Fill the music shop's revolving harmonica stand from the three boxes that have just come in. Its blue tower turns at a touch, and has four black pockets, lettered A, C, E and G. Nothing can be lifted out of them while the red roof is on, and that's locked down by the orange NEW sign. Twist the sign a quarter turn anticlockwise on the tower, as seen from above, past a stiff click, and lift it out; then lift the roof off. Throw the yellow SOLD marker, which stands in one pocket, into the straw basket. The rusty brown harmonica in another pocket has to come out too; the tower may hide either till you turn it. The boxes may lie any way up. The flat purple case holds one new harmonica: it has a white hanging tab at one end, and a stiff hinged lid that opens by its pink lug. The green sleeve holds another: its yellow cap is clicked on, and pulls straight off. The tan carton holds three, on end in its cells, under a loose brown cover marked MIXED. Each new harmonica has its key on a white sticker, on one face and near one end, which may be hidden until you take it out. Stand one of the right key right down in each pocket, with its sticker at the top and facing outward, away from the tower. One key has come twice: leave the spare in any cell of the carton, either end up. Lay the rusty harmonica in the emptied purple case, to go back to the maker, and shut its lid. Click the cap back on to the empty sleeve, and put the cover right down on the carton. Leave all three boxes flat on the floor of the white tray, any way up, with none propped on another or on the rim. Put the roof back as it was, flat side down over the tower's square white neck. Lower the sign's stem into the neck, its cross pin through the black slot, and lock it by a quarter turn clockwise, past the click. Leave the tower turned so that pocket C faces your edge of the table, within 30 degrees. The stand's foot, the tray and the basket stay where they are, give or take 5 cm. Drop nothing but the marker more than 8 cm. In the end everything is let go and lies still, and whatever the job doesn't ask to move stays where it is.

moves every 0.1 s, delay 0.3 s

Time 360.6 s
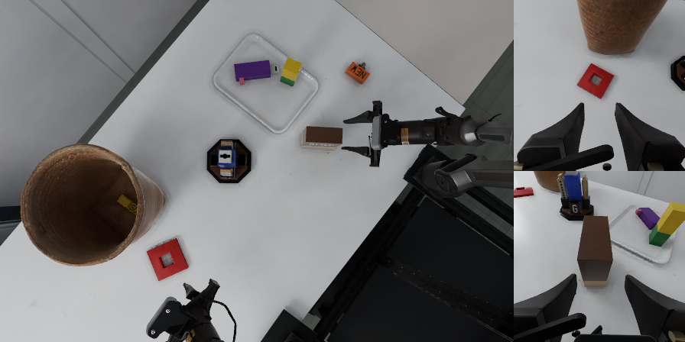C587 R558714283418557506506498600066 L458690187453582533559501581042

R504506498499500497500
R504506498498500497500
R504506498499500497500
R504505498
R503505498
R503505498
R503505498
R503505498
R503505498
R503505498
R503504498
R502503498
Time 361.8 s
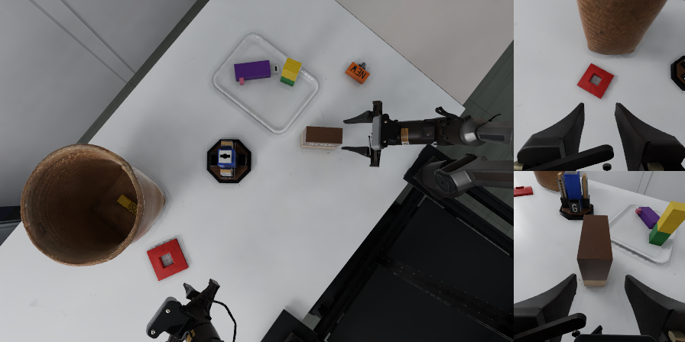C587 R558715283418557506506498600066 L458690187453582533559501581042

R501502498
hold
hold
hold
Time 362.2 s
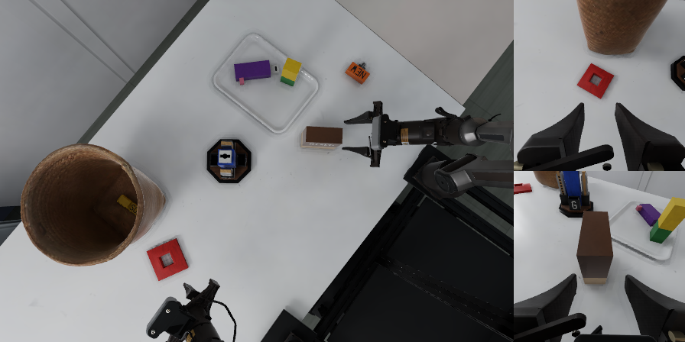C587 R559716283419558506506499600066 L458690187453582533559501581042

hold
R494505497499500499500
R488510495498499499500
R485512497
R483510501
R486503505
R485501507501501502500
R485501506501501503500
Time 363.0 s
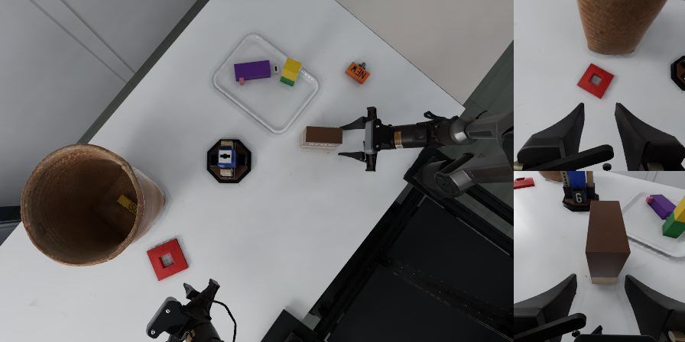C587 R557720280421561502504502600066 L458690187453582533559501581042

R485501505501501503500
R489498506502501503500
R489498506502501503500
R488498506502501503500
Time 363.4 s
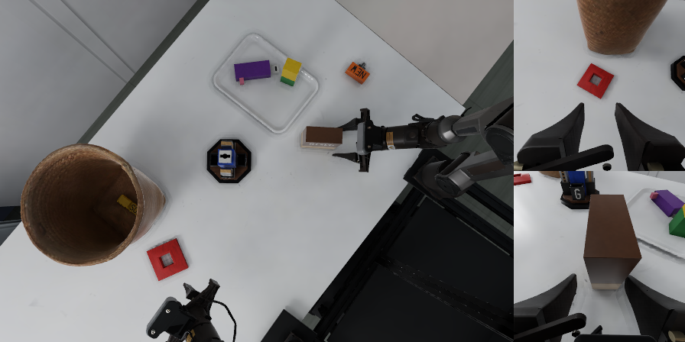C587 R553723280422562502505503600066 L458690187453582533559501581042

R487499506501500503500
R487499506501501503500
R489498505501500503500
R491496505502501503500
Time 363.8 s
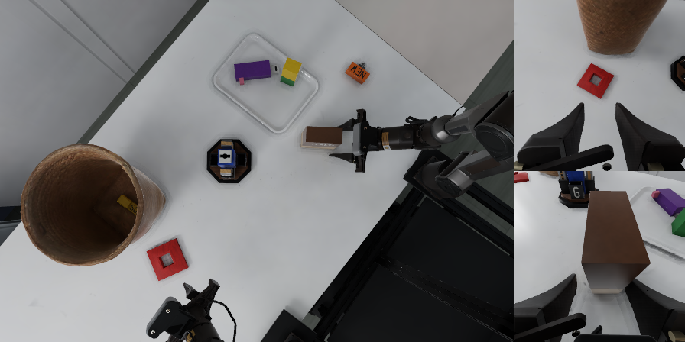C587 R552725280422562502505502600066 L458690187453582533559501581042

R493495505502501503500
R493494505502501503500
R494495505501500503500
R494495504501500503500
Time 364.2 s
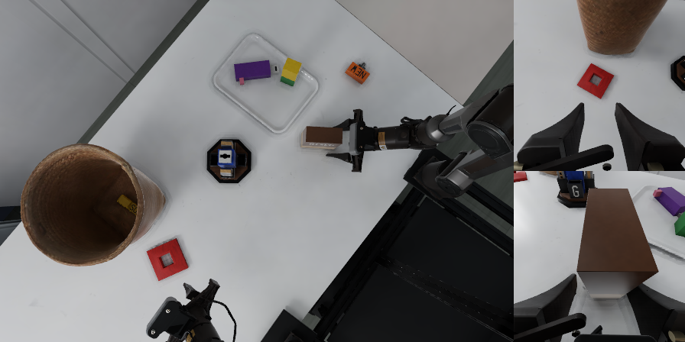C587 R550726280422562502505502600066 L458690187453582533559501581042

R494495505501500503500
R494494504501500503500
R494494504501500503500
R494494504501500503500
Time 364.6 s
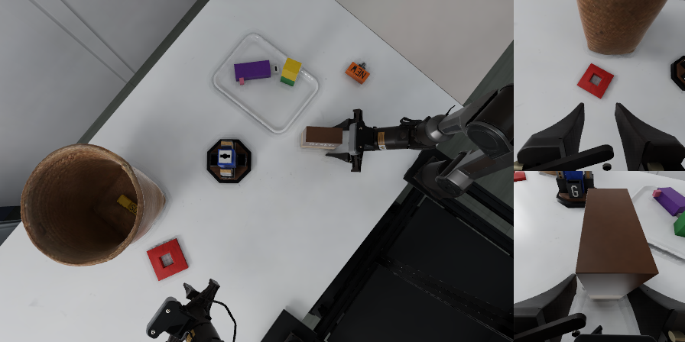C587 R550726280422562503505502600066 L458690187453582533559501581042

R494494504501500503500
R494494504501500503500
R494494504501500503500
R496495503
R497496502
R499498501
R499498502
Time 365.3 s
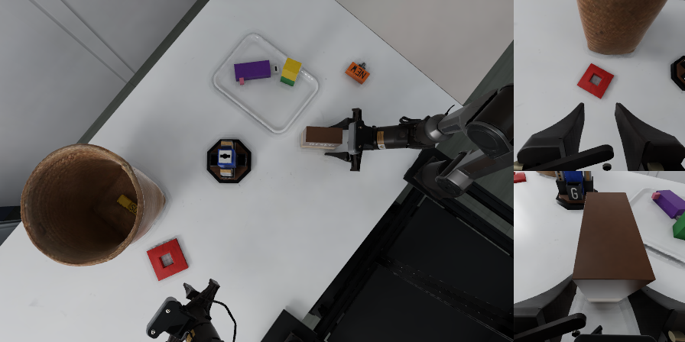C587 R549725281421561503505502600066 L458690187453582533559501581042

R499498502
R499499502
R500499502
R500499502
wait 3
R500499501500501501460
R500499501500501501460
R500500500500500500460
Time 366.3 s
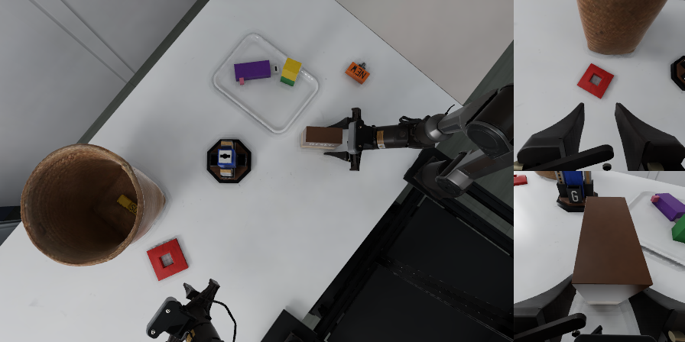C587 R548725281420561503505501600066 L458690187453582533559501581043

R500501500500500500460
R500501500500500500460
R501500500500500500460
R501500500
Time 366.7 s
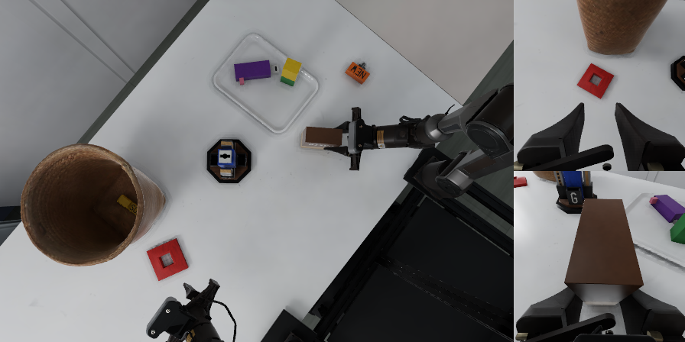C587 R548724281420560503505501600041 L458690187453582533559501581043

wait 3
R498488500500500501490
R496474499500500503490
R491465501500501505490
R484457504501502508490
R473463515501507509490
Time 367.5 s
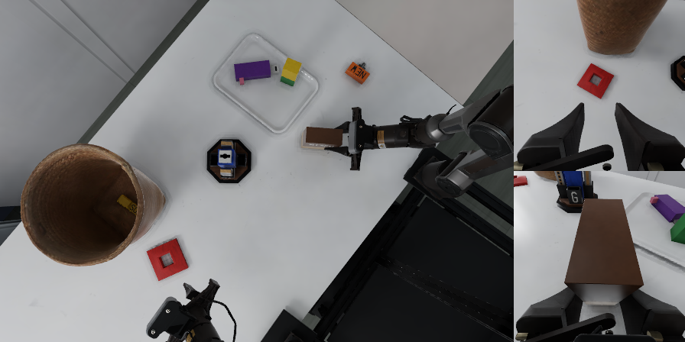C587 R549724281421561503505501600041 L458690187453582533559501581043

R465470523501512508490
R463476526501515507490
R462477531501518507490
R462478533501519506490
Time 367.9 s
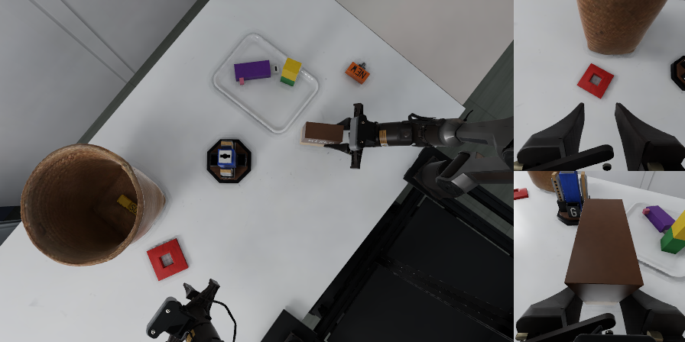C587 R546716283420559506509502600041 L458690187453582533559501581043

R464480530502517505490
R467481527502515505490
R470481525502514505490
R471481524502514505490
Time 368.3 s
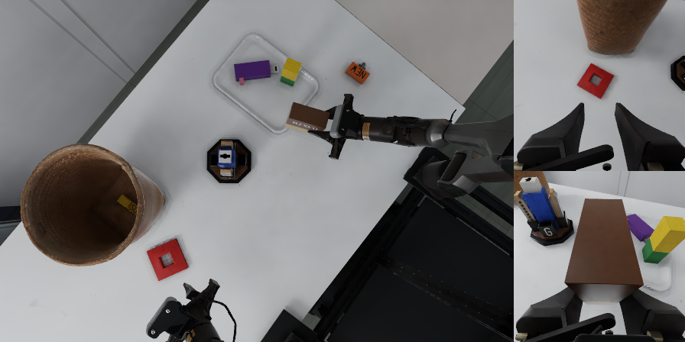C587 R536713292422558522528502596041 L458690187453582533559501581043

R470480524502513506490
R467480528502515506490
R464480531503518505490
R467481528503517505490
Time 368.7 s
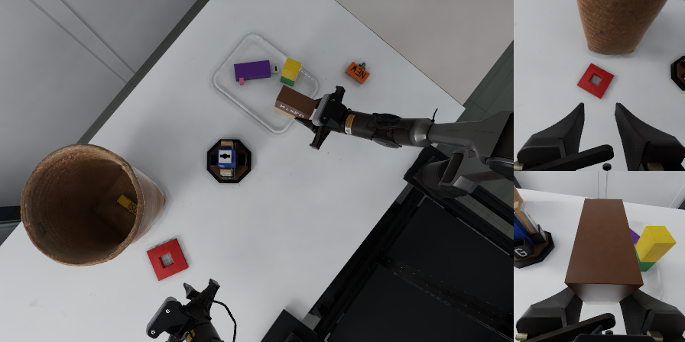C587 R528712300427559534543501590041 L458690187453582533559501581043

R476491519503511505490
R483503511503505505490
R487507505503502505490
R488504503503501506490
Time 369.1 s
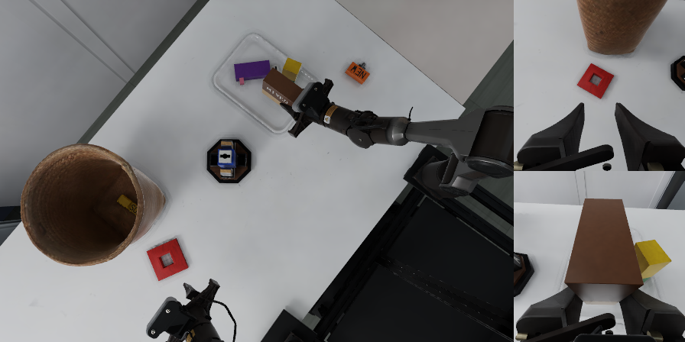C587 R520711308434558547559501581041 L458690187453582533559501581043

R488499502504500506490
R488497502504499506490
R489492501503499506490
R491492500502499505490
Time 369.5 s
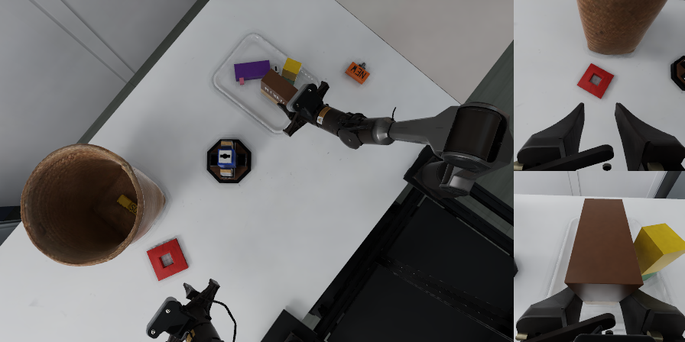C587 R519719309437560549562500579041 L458690187453582533559501581043

R492492500502499505490
R492493500502499504490
R492491500503500504490
R493493499502500504490
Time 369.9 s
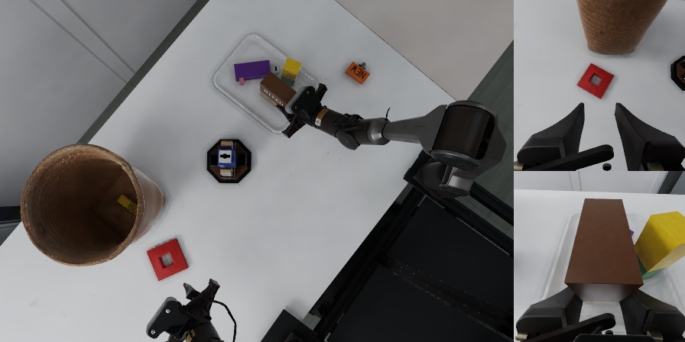C587 R519723309437561548561501579041 L458690187453582533559501581043

R495495499502500503490
R496498499501500502490
R496500498
R497500498
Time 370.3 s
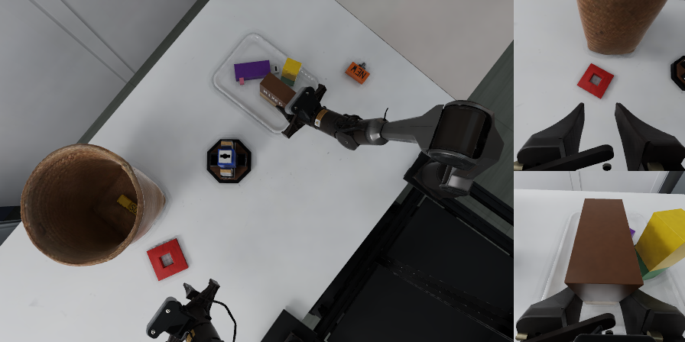C587 R518724309436560548561501579041 L458690187453582533559501581043

R497499498
R497499498
R497499497
R497499497
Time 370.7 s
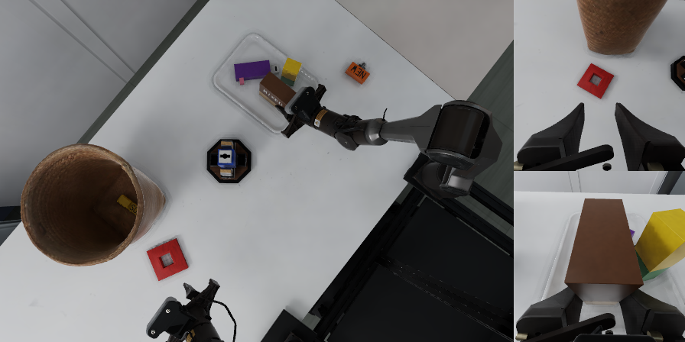C587 R518724309436559549562501579041 L458690187453582533559501581043

R497499497
R497499497
R497499497
R497499497
R497499497
R498499498
R498499498
R499500498
R499500498
R499499498
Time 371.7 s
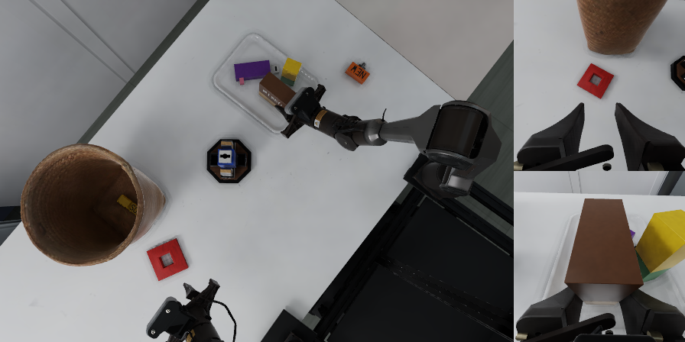C587 R518724309436559549561501579041 L458690187453582533559501581043

R499499498
R499500498
R499500498
R499499498
R499500498
R499500498
R499499498499499500526
R499499498499499500526
R499500498499499500521
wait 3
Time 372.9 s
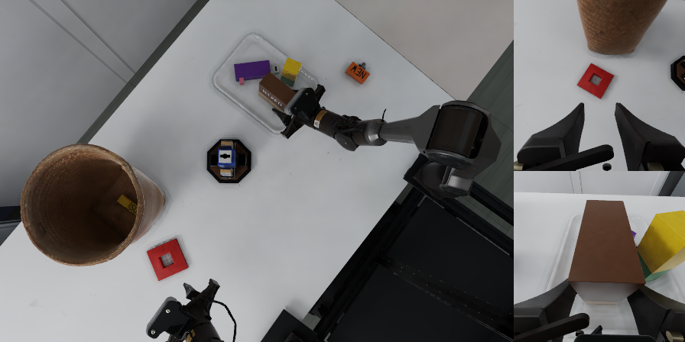C587 R518723309435558549561501579064 L458690187453582533559501581043

hold
hold
hold
R510492492
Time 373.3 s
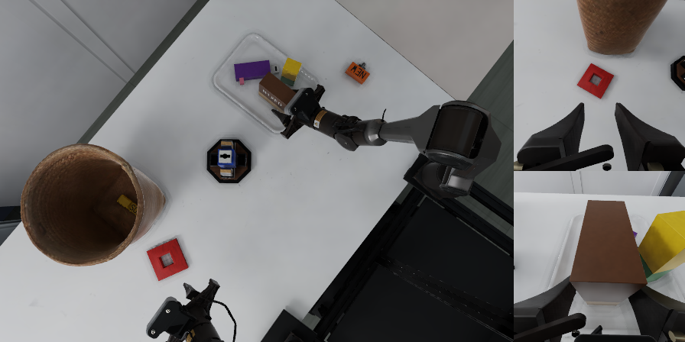C587 R517723309435558549560501580066 L458690187453582533559501581043

R519484485
R528480480500500499492
R532480478500501499492
R537484479501501500500
R540487481
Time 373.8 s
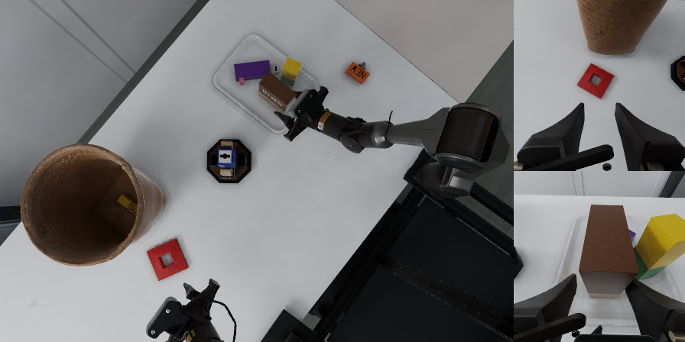C587 R520720306434558548560502580064 L458690187453582533559501581043

R541488482503501501500
R528490489503502502500
R505480500505503505500
R487469509507503507500
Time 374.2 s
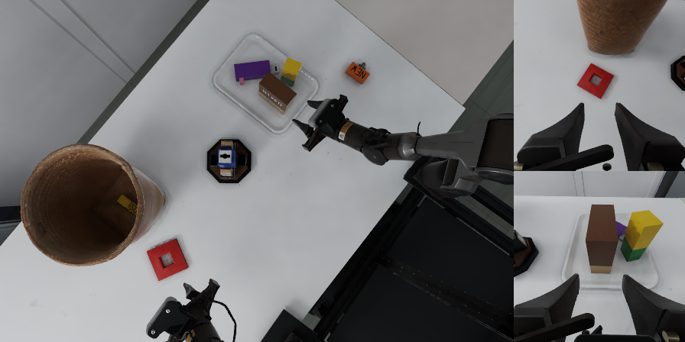C587 R532715298434558548560502580059 L458690187453582533559501581043

R481474512506502506500
R482484512504501504500
R487494510502501502500
R491500509
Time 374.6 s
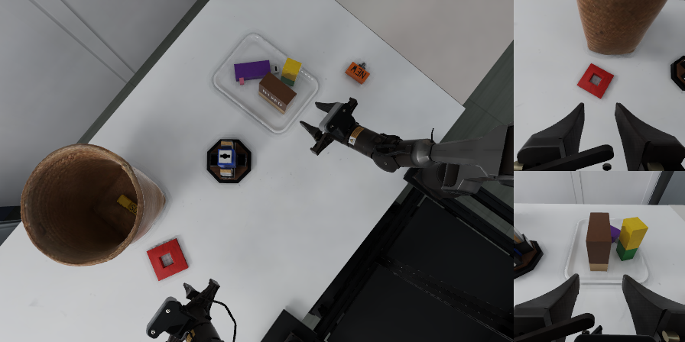C587 R533709297433553551562502579059 L458690187453582533559501581043

R493503508
R494503508
R494504508
R493504507
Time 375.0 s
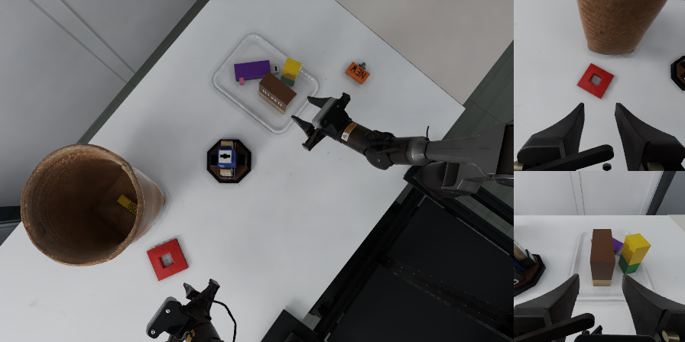C587 R528706300431550553562503578059 L458690187453582533559501581043

R495504506
R498503504
R500503503
R501503503
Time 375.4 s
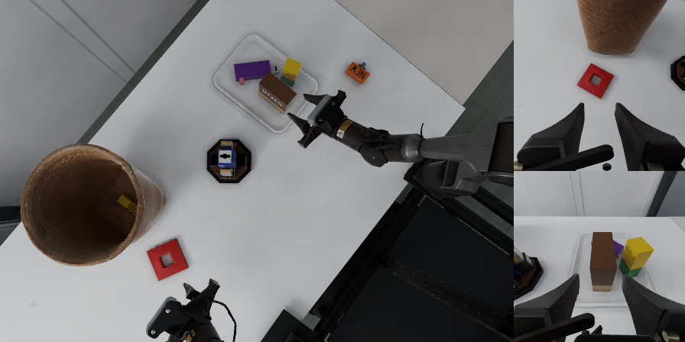C587 R526706301431549553562502578059 L458690187453582533559501581043

R501503503
R501503503
R501503502
R501503502
R501503502
R501502502
R501502502
R501502502
R501502501
R501502501
R501502501
R501502501
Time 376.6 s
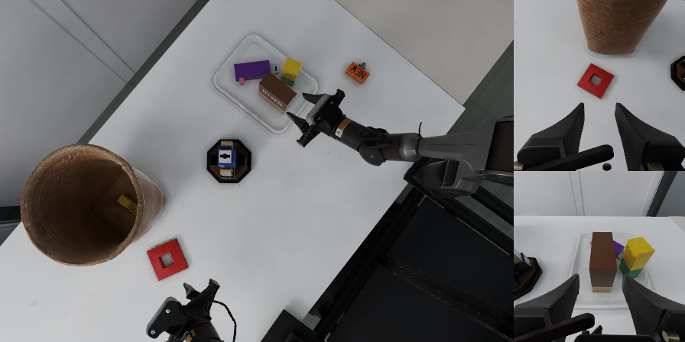C587 R526706302431550553562502578059 L458690187453582533559501581043

R501502501
R500501502
R500501501
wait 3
R496504505
R492508509501501500500
R489509511
R489507511
R492502508
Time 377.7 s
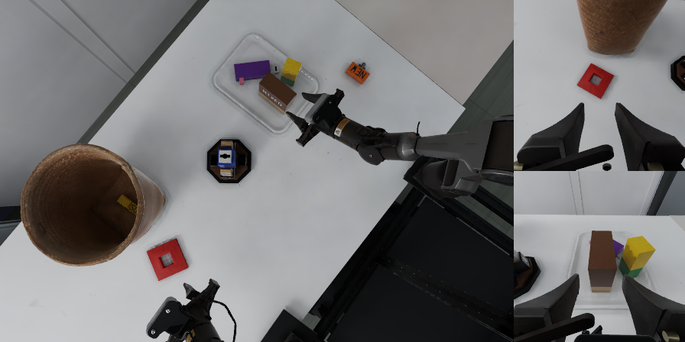C587 R525708303432551553562501578059 L458690187453582533559501581043

R492501508
R492501507
R492501507
R493501507
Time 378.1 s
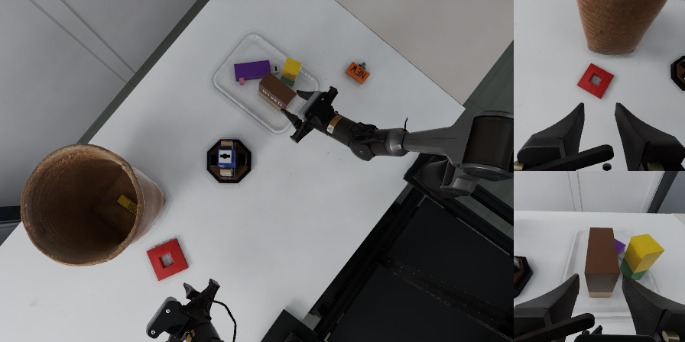C587 R522711305433551553562500578059 L458690187453582533559501581043

R493500507
R493500507
R493500506
R496499504
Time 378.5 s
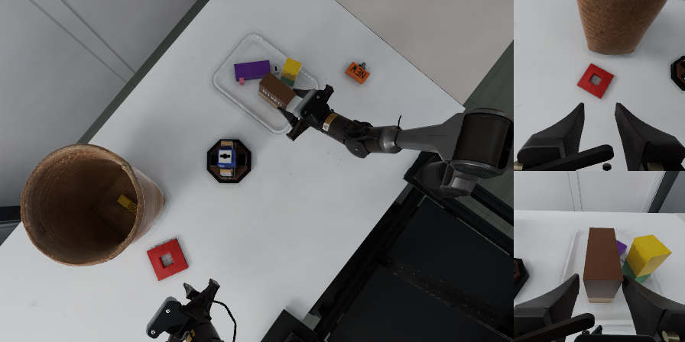C587 R520713307433551553562500578059 L458690187453582533559501581043

R497497503
R499496502
R499496502
R499497502
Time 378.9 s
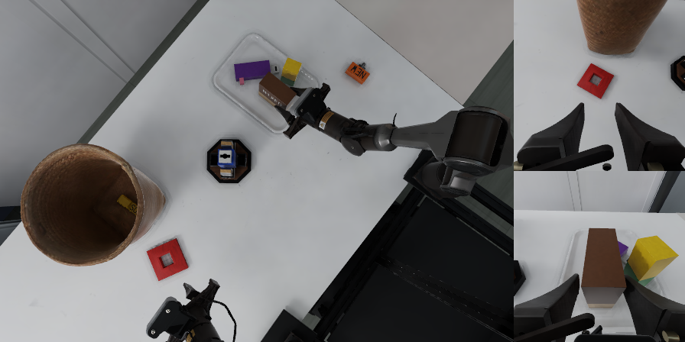C587 R518714308433551553562500578059 L458690187453582533559501581043

R499497502
R499497502
R499496502
R499496502
R499497502
R499497502
R499497501
R499497501
R499498501
R500498501
R500497501
R500498501
R500498501
R500498501
R500498501
R500498501500501501460
R500498501500501500460
R500499500500501500460
R500499500500501500460
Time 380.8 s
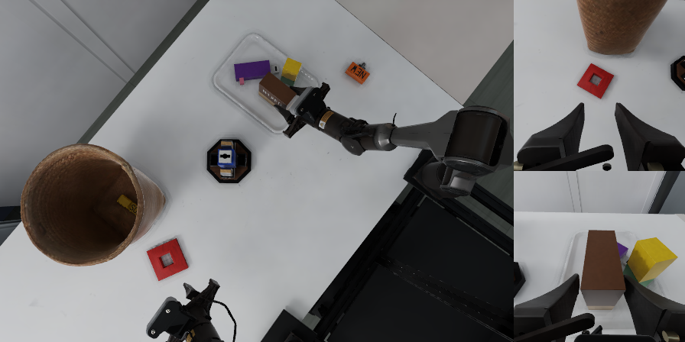C587 R518714309432551554563501578051 L458690187453582533559501581043

R499499500500500500460
R499499499500500500460
hold
hold
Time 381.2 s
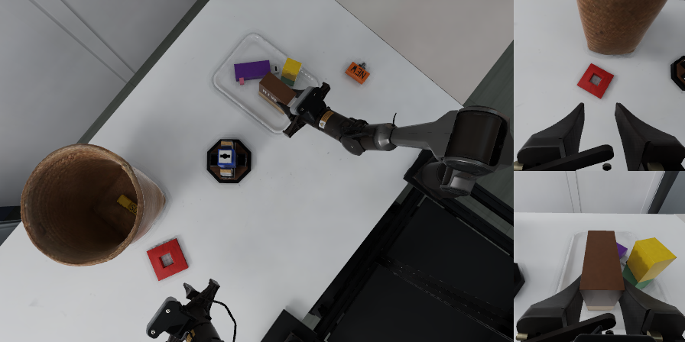C587 R518714309433550554563501578041 L458690187453582533559501581043

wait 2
R499488499
R500478499
R500469499
R500463499
R499462499
R500463499
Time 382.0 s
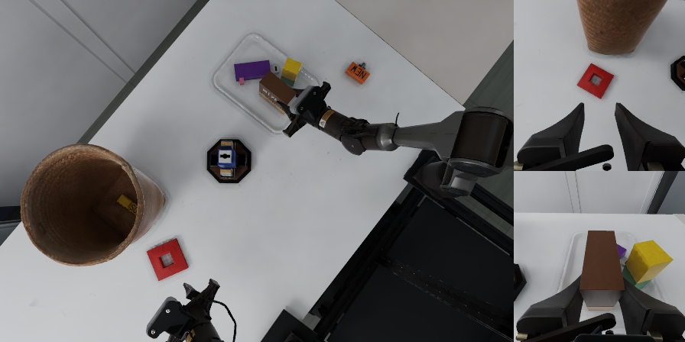C587 R518711309434551554564501577041 L458690187453582533559501581043

R501461504502500502490
R502459508503501504490
R508456527506504508490
R515454544510508511490
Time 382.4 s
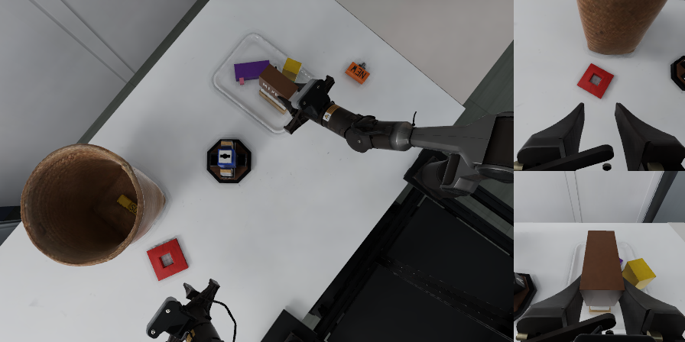C587 R518700309433551554564501577041 L458690187453582533559501581043

R520465548510509510490
R522474544510508508490
R523480540509507507490
R518487528507504505490
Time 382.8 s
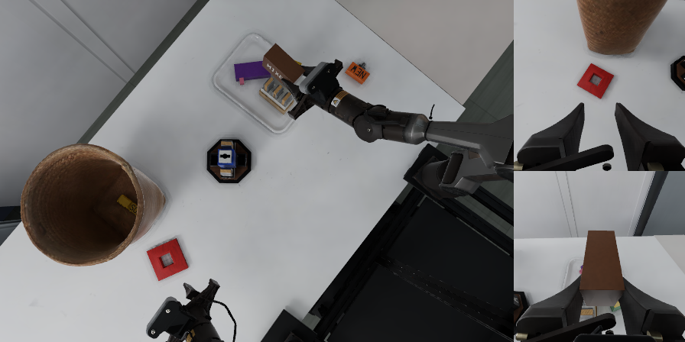C587 R521689318433543561568501574041 L458690187453582533559501581043

R521500523504504502490
R524511522502503500490
R528519525502504499490
R521516518501503499490
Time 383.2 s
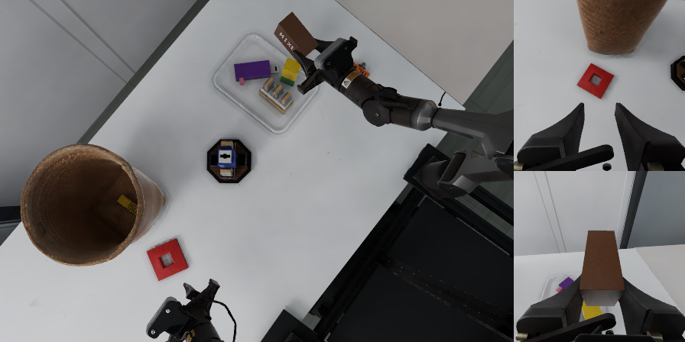C587 R527683331436534569573500568041 L458690187453582533559501581043

R519521513499502498490
R519527510497501498490
R523534511496501497490
R518527507497501498490
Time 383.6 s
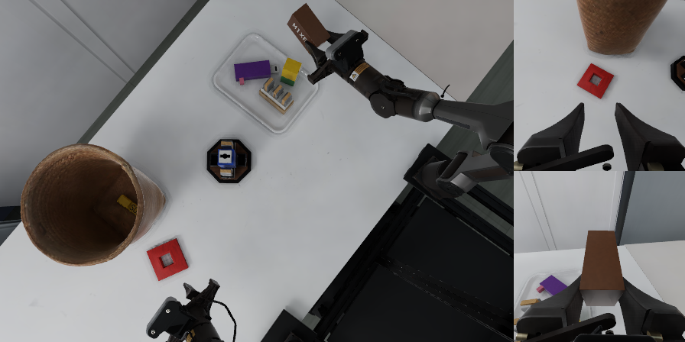C587 R535689338440534572576498565041 L458690187453582533559501581043

R516528504496500498490
R514529502495500498490
R515531501494500497490
R514529500495500497490
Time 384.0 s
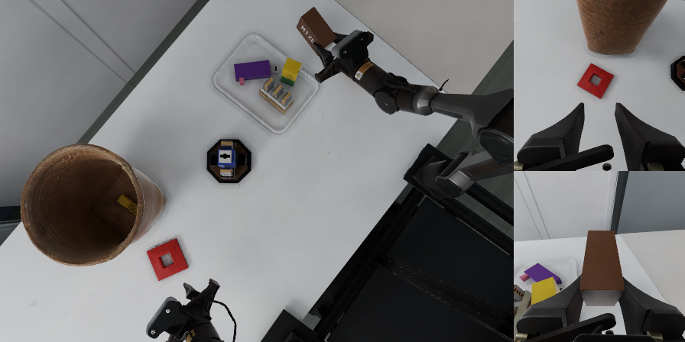C587 R541699341442539571577498564041 L458690187453582533559501581043

R510519499497500499490
R507515499498500500490
R505514499
R504514499498500500490
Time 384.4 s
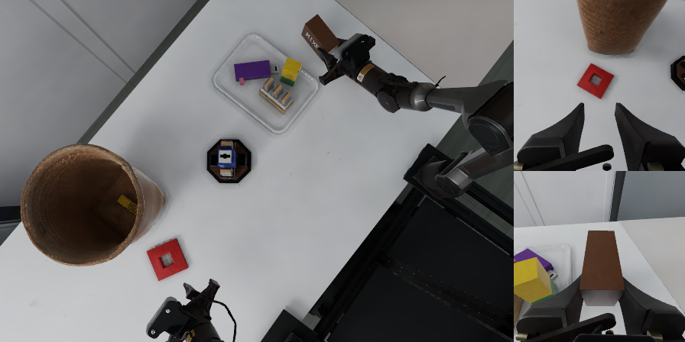C587 R546708342444546569577499563041 L458690187453582533559501581043

R504512498
R504510498
R504510499
R504510499499500500490
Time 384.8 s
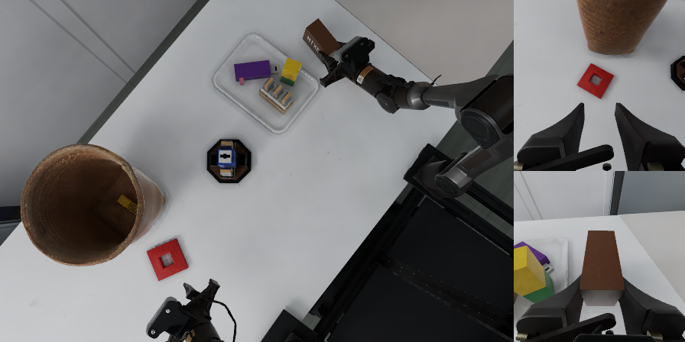C587 R547713342445548568577500563041 L458690187453582533559501581043

R504509499
R503507498
R503504498
R503502498
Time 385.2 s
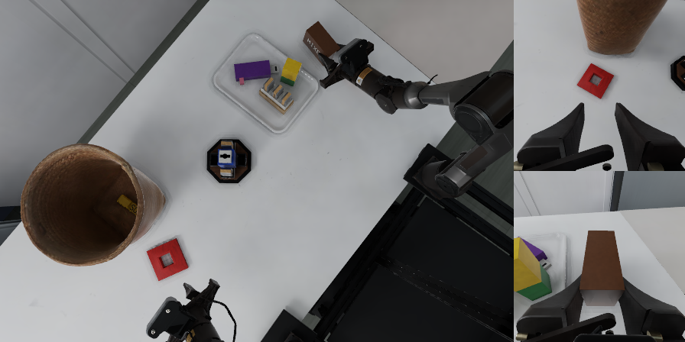C587 R548716342445549568577500563041 L458690187453582533559501581043

R502501498
R502501499
R502501498
R502501498
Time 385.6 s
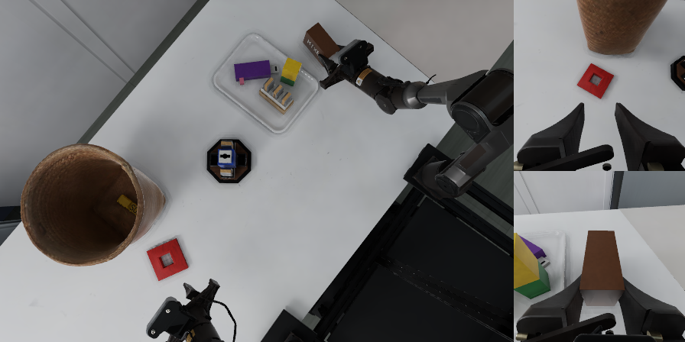C587 R548717342445549568578500563041 L458690187453582533559501581043

R502501498
R502501499
R502501498
R502500499
R502500499
R502500499
hold
R502504499
R501507499
R500509500
R500510500
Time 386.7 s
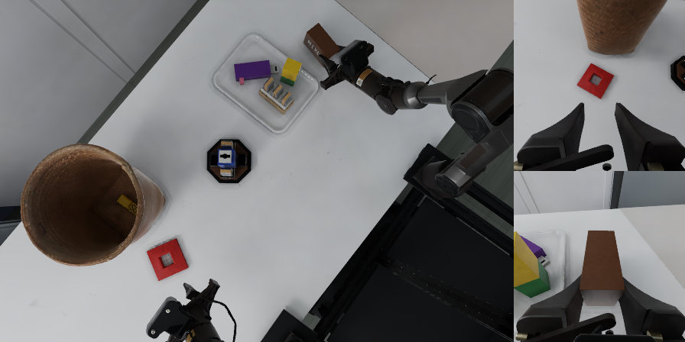C587 R548717342445549568577500563041 L458690187453582533559501581043

R500508500
R500507500
R500507500
R500505500
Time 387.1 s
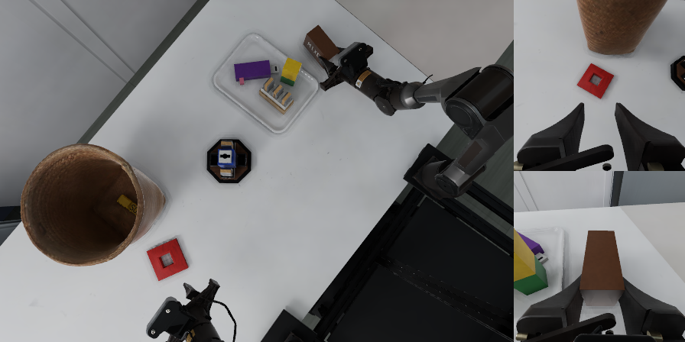C587 R548720342445549568578500563041 L458690187453582533559501581043

R500503499
hold
hold
hold
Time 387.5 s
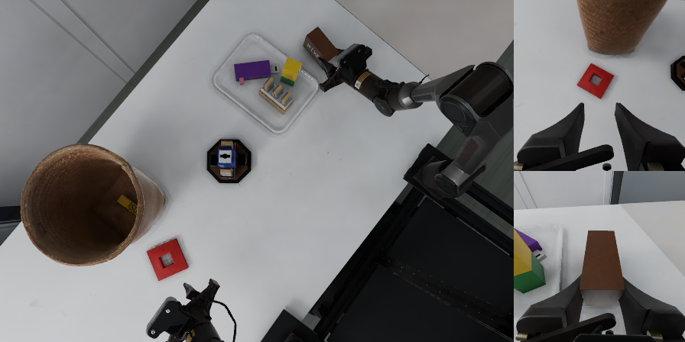C587 R548722342445549568578500563041 L458690187453582533559501581043

hold
R500501499500500499518
R500500500500500499518
R500500500500500499515
hold
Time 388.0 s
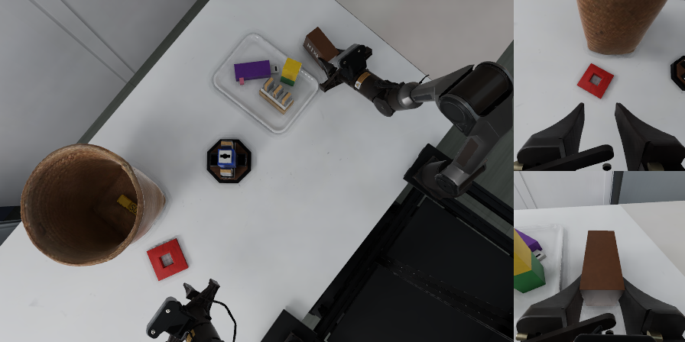C587 R548722342445549568578500563042 L458690187453582533559501581043

hold
hold
hold
hold
